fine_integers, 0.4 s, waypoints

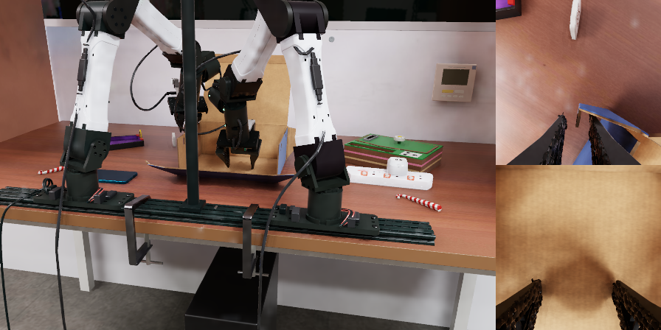R 318 -17 17, 41 2 -91, 4 -100 0, 60. L 400 166 87, 40 27 -88, 53 -85 -2, 19. Camera -749 -257 367, 93 19 -31, 20 -98 1
31803,-1676,1676,-30642,-560,-6521,5977,39983,16592,8677,-27946,-7919,-7066,1874

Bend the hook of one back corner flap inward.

31641,-2195,1082,-30895,-551,-6344,5984,39956,16564,10805,-27900,-7924,-7152,1988
